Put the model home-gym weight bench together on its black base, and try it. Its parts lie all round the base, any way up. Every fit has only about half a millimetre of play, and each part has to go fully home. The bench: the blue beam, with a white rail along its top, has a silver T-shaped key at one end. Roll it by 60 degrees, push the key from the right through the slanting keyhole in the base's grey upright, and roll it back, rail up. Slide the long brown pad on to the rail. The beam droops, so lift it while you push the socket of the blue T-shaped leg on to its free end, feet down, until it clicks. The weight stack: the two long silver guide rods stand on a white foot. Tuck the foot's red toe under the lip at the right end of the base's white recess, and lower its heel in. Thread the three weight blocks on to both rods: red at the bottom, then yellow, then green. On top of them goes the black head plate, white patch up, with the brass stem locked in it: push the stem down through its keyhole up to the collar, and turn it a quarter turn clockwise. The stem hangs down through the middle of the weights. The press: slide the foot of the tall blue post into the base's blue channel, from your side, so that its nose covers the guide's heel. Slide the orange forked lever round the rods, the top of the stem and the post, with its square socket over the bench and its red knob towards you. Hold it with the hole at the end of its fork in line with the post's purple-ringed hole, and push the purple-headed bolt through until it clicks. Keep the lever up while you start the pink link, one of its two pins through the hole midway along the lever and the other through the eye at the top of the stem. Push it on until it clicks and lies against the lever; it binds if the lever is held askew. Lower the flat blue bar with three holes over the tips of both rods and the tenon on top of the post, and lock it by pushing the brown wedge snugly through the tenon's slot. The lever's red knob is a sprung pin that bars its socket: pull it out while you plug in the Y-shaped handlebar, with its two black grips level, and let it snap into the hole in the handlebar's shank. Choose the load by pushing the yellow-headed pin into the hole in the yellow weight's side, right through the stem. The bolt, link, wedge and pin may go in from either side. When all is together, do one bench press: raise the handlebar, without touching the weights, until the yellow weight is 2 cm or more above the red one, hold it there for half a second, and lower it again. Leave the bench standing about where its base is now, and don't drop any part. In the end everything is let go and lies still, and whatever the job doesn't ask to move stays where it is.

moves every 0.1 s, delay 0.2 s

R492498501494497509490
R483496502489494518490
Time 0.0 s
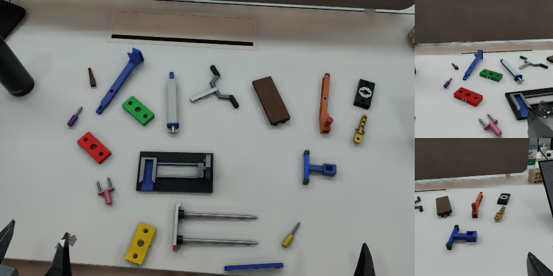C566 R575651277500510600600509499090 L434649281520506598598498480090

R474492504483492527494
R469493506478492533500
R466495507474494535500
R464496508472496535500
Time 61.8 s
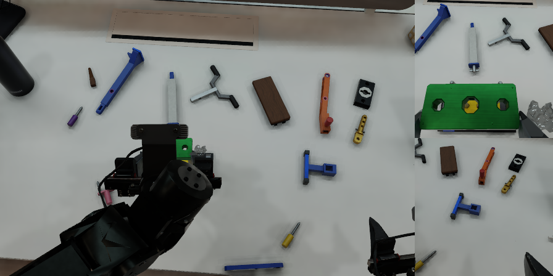C566 R574640285490557581599499513086 L485641312500560580600500501076

L502503507
L502502508
L503502508
L503503508
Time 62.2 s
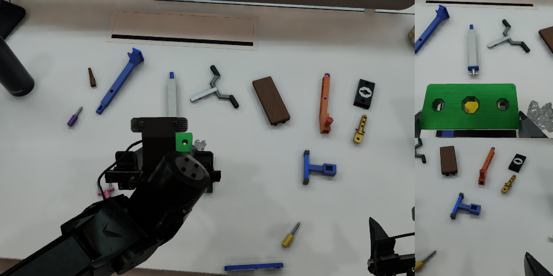C566 R574640285490557581599499513086 L485641314500561579600499500076

L503504507
L503505508498502500490
L503504507
L502506504
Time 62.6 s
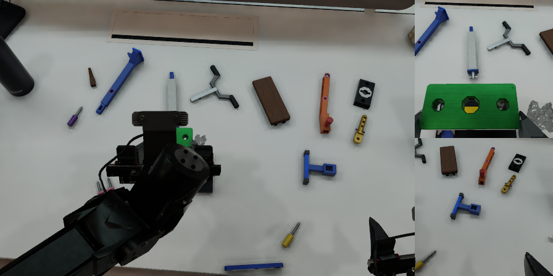C566 R574640285490557581599499513086 L485642317500561579600499500076

L502509501
L502511501
L502512500
L503512500
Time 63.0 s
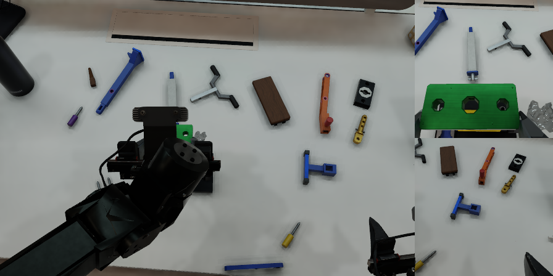C566 R574640285490557581599499513086 L485643318500562579600499500076

L503511501
L502512501
L502512500
L502510500
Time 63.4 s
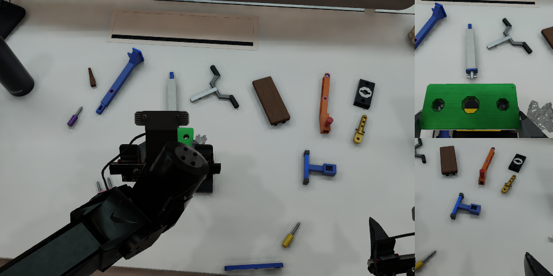C566 R574640285490557581599499513086 L485646318500562579600499500076

L502510501
L501512500
L501513500
L501510500
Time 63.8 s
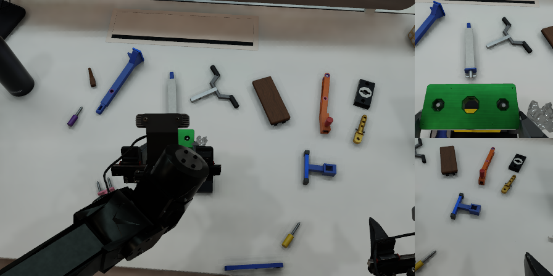C566 R574640285490557581599499513086 L485648318501561579600499500076

L501506500
L501504500
L501504500
L501505500
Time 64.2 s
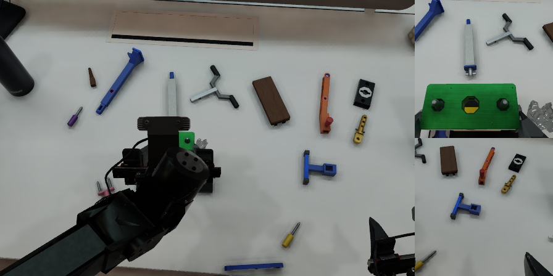C566 R574640285490557581599499513086 L485650318501562579600499499076

L501504500
L501502500
hold
hold
hold
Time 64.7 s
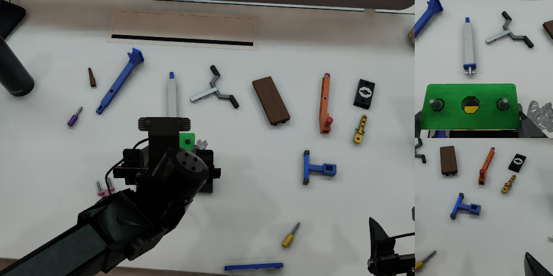C566 R574640285490557581599499513086 L485651318501562578600499499076

L501511499
L501523498
L501531499
L501532500
L501518501
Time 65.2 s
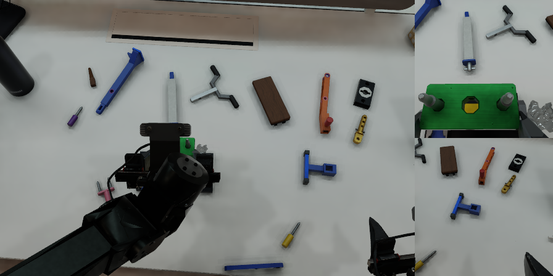C566 R574640285490557581599499513086 L485658318501563578600500498076

L501516501
L501518501
L501517500
L501513500
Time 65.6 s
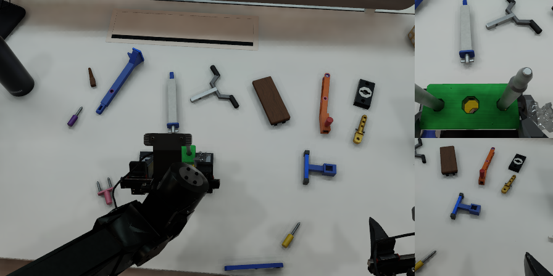C566 R574640285490557581599499513086 L485666318501562578600500499076

L501511501
L501512500
L501510500
L501507500
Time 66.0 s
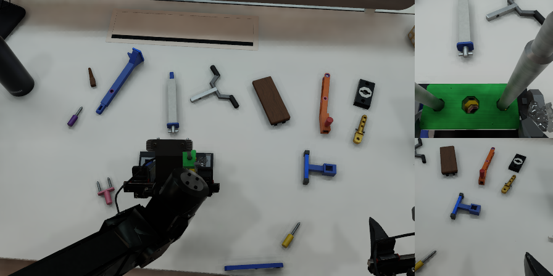C566 R574640285490557581599499513086 L485671318501562578600500499076

L500507500
L500507500501500500490
L500507500
L500506501
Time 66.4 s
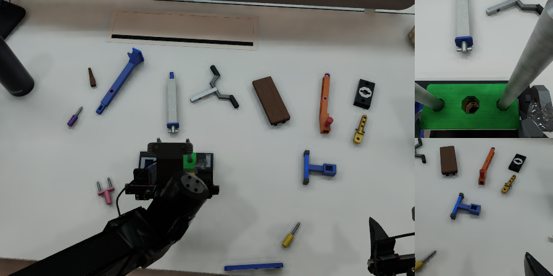C566 R574640285490557581599499513086 L485674318501562578600499499076

L500503501
hold
hold
hold
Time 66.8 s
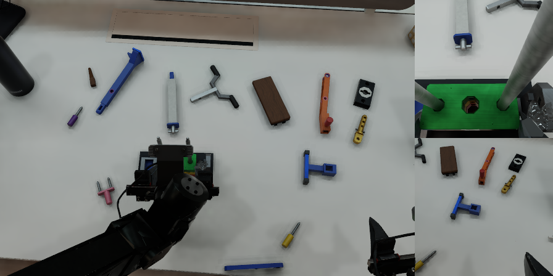C566 R574640285490557581599499513086 L485676318501562579600500499076

L500500500501500500514
L500500500501500500512
L500500500500499500509
hold
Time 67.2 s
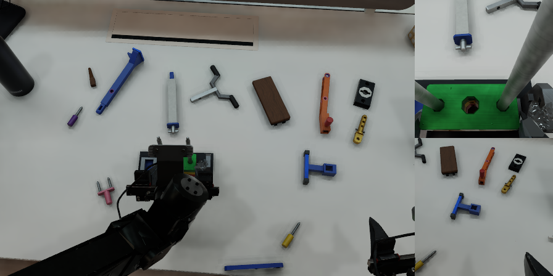C566 R574640285490557581599499513086 L486675319502561579600499499086

L499501498
hold
L500495493
L500490487
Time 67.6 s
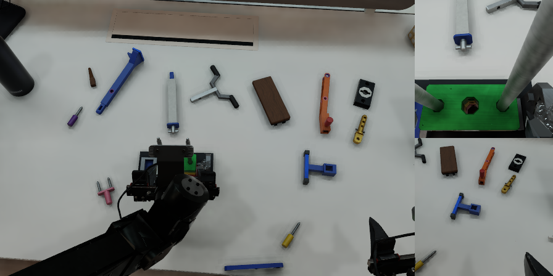C566 R574640285490557581599499513086 L485676318501561579600500499086

L500486484
L499487484
L498493490
L498498496
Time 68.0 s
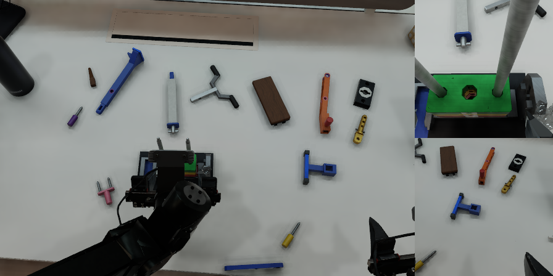C566 R574640285490557581599499513086 L486671313501561579600500499086

L498500499
L498500499
L498500499
L498499499
hold
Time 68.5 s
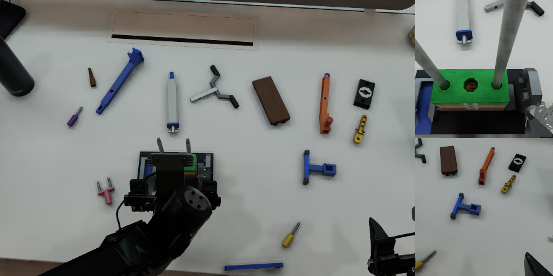C566 R574640285490557581599499513086 L486671312501561579600500499086

hold
hold
hold
R503493512498502501470 L491490499499501500500
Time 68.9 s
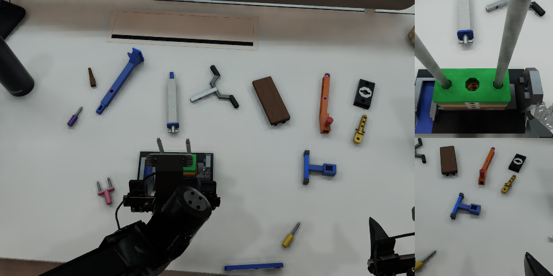C566 R574640285490557581599499513086 L485671312501561579600500499086

R506487524496505502470 L481480498498502500500
R510482541495508502482 L463470499497503499500
R512482551493510502500 L451468498495505500500
R514489561493512502500 L441468493495507500500
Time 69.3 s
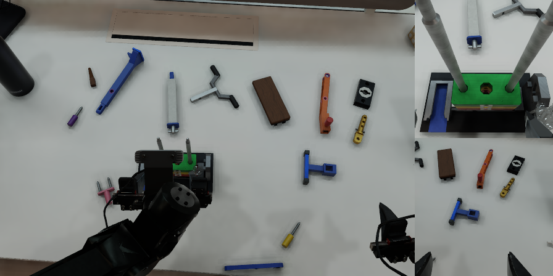C566 R576636294492560579600502509057 L478663312502562578600498499086

R515495565493512502500 L439471487496509500500
R516506566492512501500 L440474477498511501500
R515511565493512501500 L443476471500512501500
R514521561493512501500 L450479465502512501500
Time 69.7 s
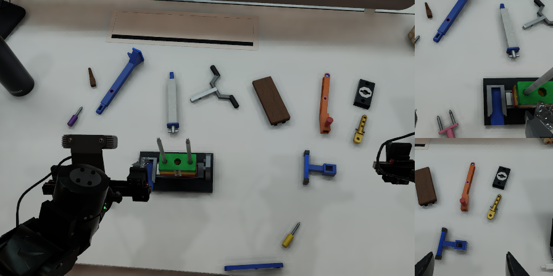C566 R581634320501568574600504496057 L452650309507564577600496494086

R514527560494512500500 L457481461505512502500
R514535555494511500500 L473487465505512503500
R513539552494511500500 L484491472505511503500
R513546548495510500500 L496497485502508502500
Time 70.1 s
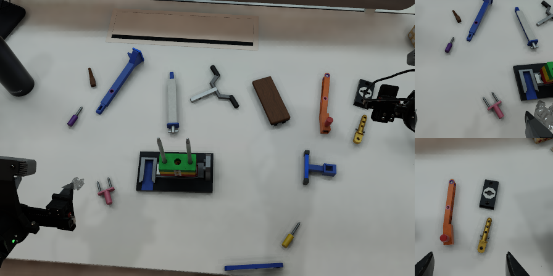C566 R587646344510574567598503482057 L432641295513559580599498485086

R512550544495510499500 L502500495500505501500
R511550537496509499500 L504502500500504500500
R511548531497509499500 L504501501
R509537521498507499500 L504499501
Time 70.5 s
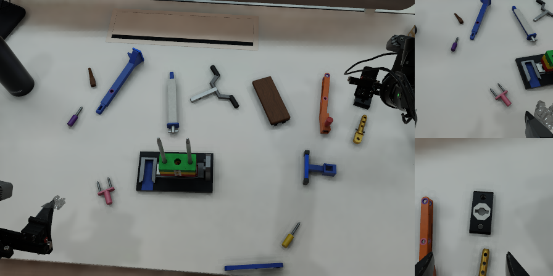C566 R591666361517579559596501471057 L430640291516558580598500481086

R508527514500505499500 L504499502
R506510507501503499500 L503499502
R504499504 L502498501
R504495502
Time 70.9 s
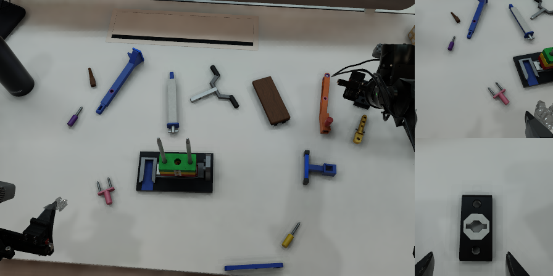C566 R593680367520581556594500466057 L431641291517558580598500479086

R504496502
R504496501
R504497500
R502498500
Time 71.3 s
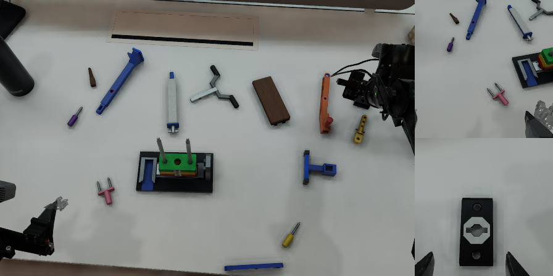C566 R593679367520580557594500466057 L431641291518557580598500478086

R501498500
hold
hold
hold
